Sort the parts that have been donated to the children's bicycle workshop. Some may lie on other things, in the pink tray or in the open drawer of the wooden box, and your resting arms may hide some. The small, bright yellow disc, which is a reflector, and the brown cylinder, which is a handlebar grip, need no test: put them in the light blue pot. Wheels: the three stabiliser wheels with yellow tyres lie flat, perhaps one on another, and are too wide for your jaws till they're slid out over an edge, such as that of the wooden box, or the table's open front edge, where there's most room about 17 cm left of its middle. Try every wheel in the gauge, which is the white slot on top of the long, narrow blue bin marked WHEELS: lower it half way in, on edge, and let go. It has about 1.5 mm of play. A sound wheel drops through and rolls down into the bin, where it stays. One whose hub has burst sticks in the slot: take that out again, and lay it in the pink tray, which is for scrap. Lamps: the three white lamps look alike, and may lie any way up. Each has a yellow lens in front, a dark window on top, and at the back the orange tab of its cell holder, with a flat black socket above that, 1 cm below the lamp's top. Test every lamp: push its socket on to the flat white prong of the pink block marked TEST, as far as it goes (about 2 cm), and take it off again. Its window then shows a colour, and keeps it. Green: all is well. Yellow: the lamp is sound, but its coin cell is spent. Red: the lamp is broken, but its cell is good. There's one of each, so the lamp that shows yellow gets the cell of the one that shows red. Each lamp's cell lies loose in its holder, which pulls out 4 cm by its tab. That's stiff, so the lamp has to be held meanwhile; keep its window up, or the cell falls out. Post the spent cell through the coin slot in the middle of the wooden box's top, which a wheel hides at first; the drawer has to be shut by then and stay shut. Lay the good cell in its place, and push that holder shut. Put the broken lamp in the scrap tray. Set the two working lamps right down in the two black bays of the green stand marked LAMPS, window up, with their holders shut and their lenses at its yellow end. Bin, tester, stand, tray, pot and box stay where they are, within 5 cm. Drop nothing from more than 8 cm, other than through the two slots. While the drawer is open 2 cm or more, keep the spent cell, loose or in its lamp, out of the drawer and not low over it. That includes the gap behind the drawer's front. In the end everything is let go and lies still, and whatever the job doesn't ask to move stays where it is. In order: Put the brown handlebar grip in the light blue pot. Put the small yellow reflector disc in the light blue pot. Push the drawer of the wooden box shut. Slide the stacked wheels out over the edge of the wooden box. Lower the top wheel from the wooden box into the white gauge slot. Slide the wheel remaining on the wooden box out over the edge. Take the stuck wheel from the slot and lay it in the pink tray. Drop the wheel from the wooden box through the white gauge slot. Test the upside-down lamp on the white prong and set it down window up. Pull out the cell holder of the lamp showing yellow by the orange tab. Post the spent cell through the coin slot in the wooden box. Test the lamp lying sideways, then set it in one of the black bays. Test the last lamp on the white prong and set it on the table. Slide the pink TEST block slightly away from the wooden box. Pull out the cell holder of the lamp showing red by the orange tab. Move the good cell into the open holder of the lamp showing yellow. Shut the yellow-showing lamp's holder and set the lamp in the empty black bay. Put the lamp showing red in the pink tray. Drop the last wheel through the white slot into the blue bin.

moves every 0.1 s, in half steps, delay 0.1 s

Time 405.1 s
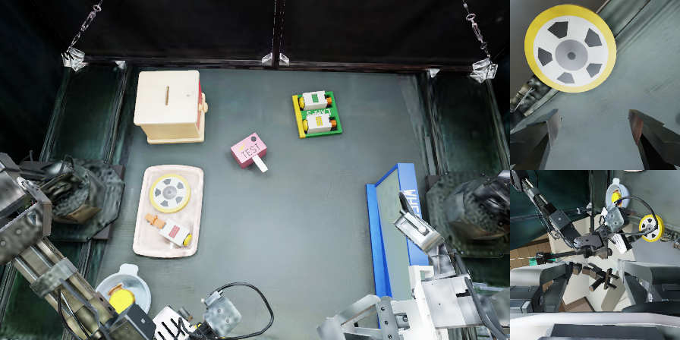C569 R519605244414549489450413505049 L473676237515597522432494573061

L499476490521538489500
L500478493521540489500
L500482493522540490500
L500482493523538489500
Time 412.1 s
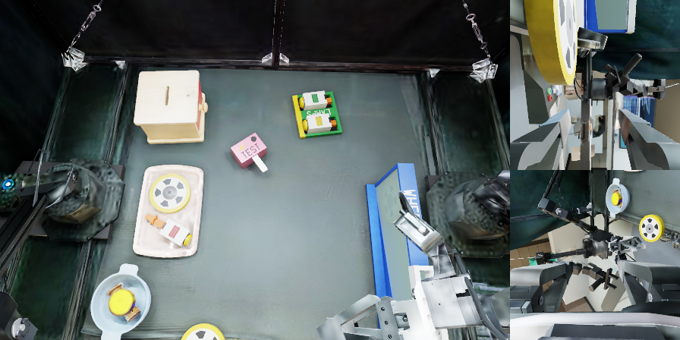C569 R519605244414549489450413505049 L470686206600498509498400500043

L495526501
L495522501502496501500
L494518499
L494516499
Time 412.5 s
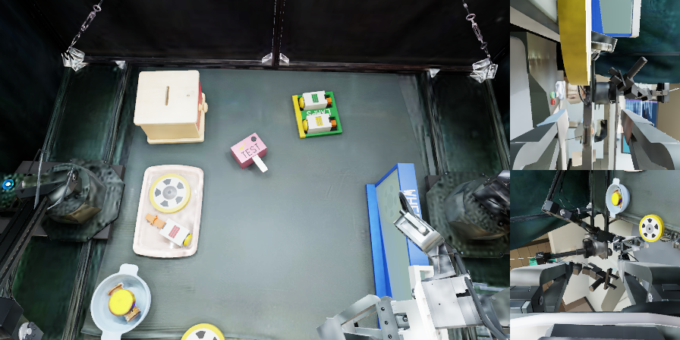C569 R519605244414549489450413505049 L470690206599499512499400500046

L495520501502498501500
L495518501502496501500
L495512501
L496506500
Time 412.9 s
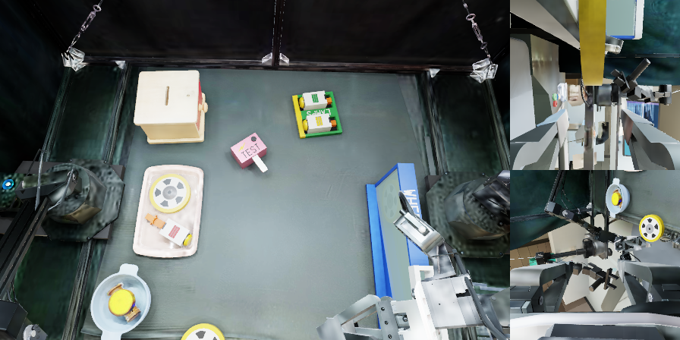C569 R519605244414549489450413505049 L470693206599499513499400499046

L494502499
L496504500
L494502499
L495504501
L495504501
L495504501
L495504501
L495504501
L494502499
L496502500
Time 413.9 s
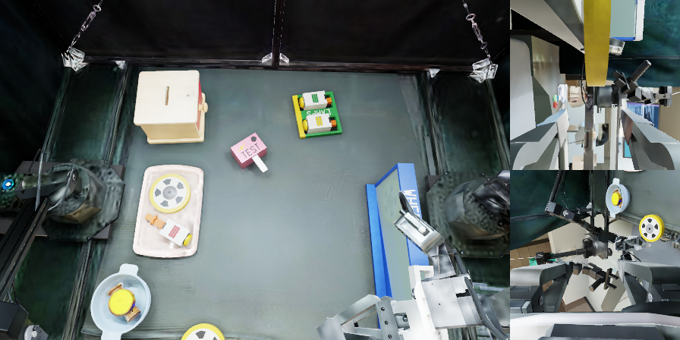C569 R519605244414549489450413505049 L470693206599499514499400500046

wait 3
L501500510
L504500524
L508498533
L512492533
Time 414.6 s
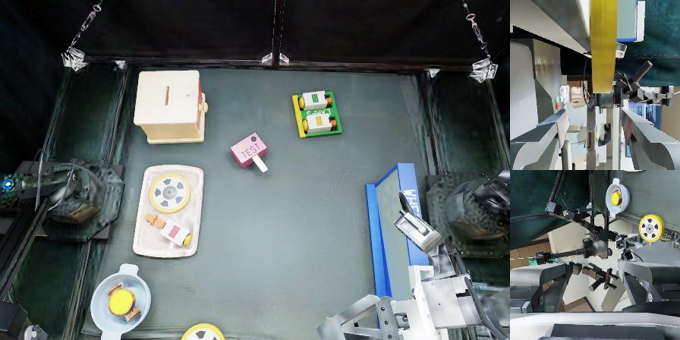C569 R519605244414549489450413505049 L469695208599499514499400497046

L513484524
L515480521493498500500
L513478517493500500500
L513480517494500499500
